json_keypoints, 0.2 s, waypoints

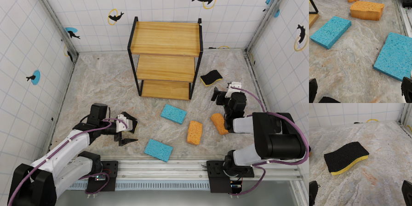R 372 -330 99, 94 -10 -32, -12 -99 -4, 96. L 161 123 99, 13 -85 -51, -99 -10 -8, 96. Camera -121 2 845, 49 4 -87, 0 -100 -4
{"right": {"points": [259.3, -318.1, 137.3, 379.2, -272.7, 101.0, 365.5, -387.6, 96.5]}, "left": {"points": [145.5, 225.3, 160.1, 103.4, 117.2, 94.6, 218.2, 128.7, 104.1]}}

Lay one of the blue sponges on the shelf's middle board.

{"left": {"points": [139.5, 202.4, 159.3, 70.1, 107.2, 97.0, 184.7, 91.3, 101.4]}}
